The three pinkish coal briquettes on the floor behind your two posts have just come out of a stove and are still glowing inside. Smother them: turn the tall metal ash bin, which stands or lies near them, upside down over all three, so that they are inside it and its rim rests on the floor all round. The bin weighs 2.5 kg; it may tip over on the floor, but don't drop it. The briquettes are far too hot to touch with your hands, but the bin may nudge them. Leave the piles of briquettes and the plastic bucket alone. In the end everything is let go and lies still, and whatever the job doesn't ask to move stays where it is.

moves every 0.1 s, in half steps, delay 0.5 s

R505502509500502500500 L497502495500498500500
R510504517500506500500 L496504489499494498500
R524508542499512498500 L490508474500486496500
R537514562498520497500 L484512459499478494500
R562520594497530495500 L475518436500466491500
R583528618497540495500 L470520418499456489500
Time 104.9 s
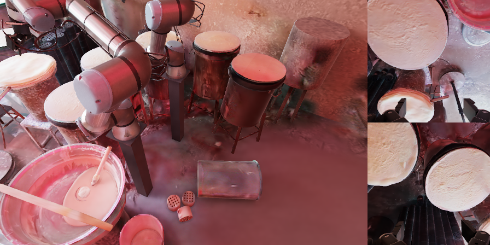C547 R409610627456588520457499410088 L333610460456588520459501409088

R618536644496552493500 L467528392499444487500
R648542664496560493500 L466534370500434484500
R685548673495568491500 L467538349500424484500
R714552675494574490500 L472542332501418481500
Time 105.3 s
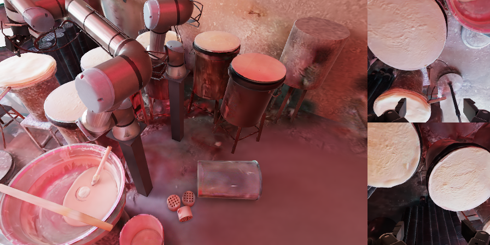C547 R411611631458588521453499412088 L332611458457588518464501407088

R740554661492578491500 L482544322501414481500
R760556647492580491500 L490546315501412481500
R777558619491580492500 L504546312501410481500
R788558599491580492500 L515546310502410483500
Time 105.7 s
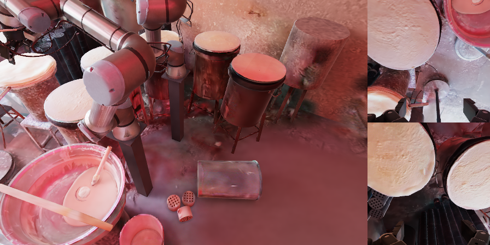C547 R424615647465589528437499423088 L329614446458591509485502401088

R795560570489580493500 L526546311502410483500
R800560547489580493500 L536546312502410483500
R804560517488580495500 L549546314502410483500
R804560494488580495500 L560546317502412483500
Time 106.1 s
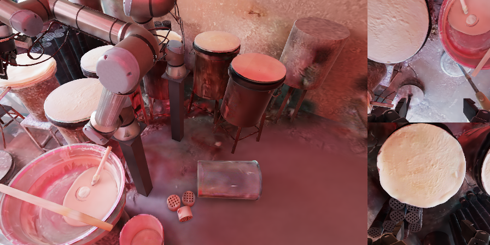C547 R451621668479591534416500446088 L326620425465594495520502402088

R801560463489580497500 L572544319502412483500
R799560439489580497500 L581544323503412485500
R790560412489580497500 L593544328501412486500
R784560388487578498500 L604544334501412486500
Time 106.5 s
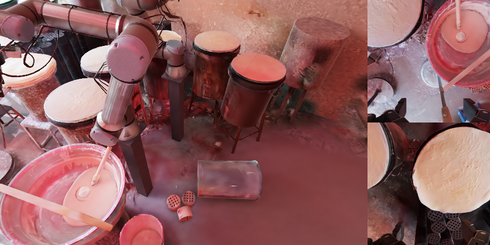C547 R486628678494593535403502477088 L328625403476596485555500416088

R771560361487578498500 L615544341501412486500
R760560342488578500500 L624544345503412485500
R742560318487578501500 L633544354503412485500
R729560299488578502500 L642544360503412485500
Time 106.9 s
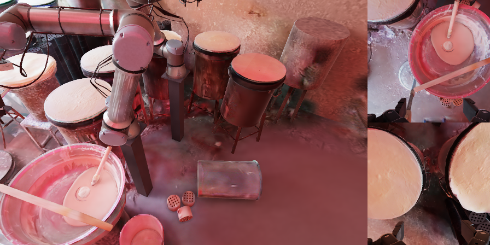C547 R522635676506595531401503510088 L336631381490597479581496442088

R708560279488578502500 L649544370502412483500
R691560265488578502500 L656544377502414483500
R668562249488576502500 L665544389502414483500
R650562236489576504500 L671544396503414485500
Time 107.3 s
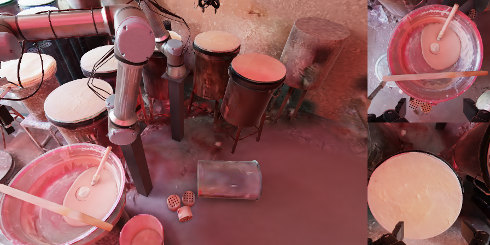C547 R552641663515596523408505538088 L347636363502598478595492470088

R624560223489576504500 L677544407503414485500
R603560214490576506500 L682542416503414485500
R576560207490576506500 L687542429502416483500
R554560201491576508500 L690542438502416483500
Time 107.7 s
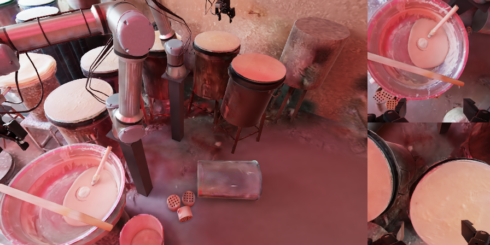C547 R579648639520597512425507565088 L364641347516597483599485506088

R527560198491576508500 L694542450504416482500
R505560196491576508500 L698542460504416482500
R478558200492576509500 L698542473504418482500
R456558203493576508500 L700542484504418482500
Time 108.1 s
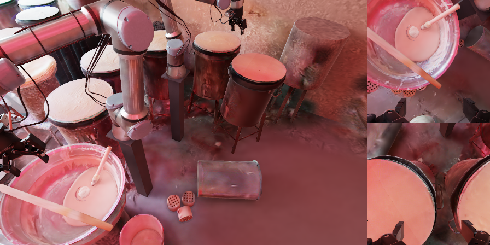C547 R598657603521598500452510587088 L387647333528596493587478544088

R435556222493572508500 L692538495505422484500
R420554240493568508500 L684536504505426484500
R411548270495562507500 L667532511506434485500
R406544293495556507500 L651530516506440485500
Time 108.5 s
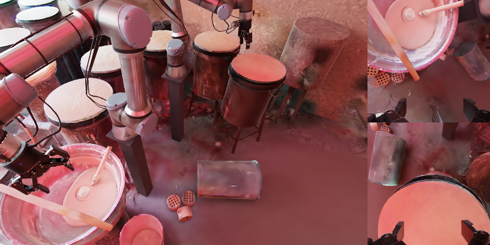C547 R604664567516598490481513597088 L410652327535593506565471571088

R408538325497548506500 L633526519505448488500
R412534348497542506500 L615524520505454488500
R422528379498536505500 L596520519504462491500
R432524400498530505500 L580516519504468491500
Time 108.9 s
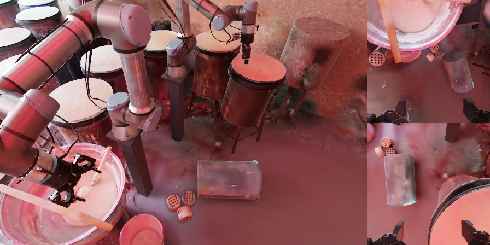C547 R597670533508598483511516598088 L433657325538591519536466587088

R447518427499522503500 L559512515503476494500
R461514446499516503500 L544508512502482495500
R474510466501510502500 L529506507501488497500
R485506481500506500500 L518502504501492497500
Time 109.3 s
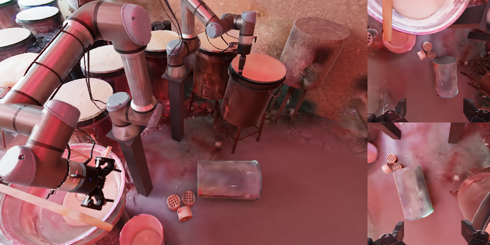C547 R588674513502598480529518594088 L448660327537588529516463592088

R491504489 L510502501
R495502496 L504500500
hold
hold
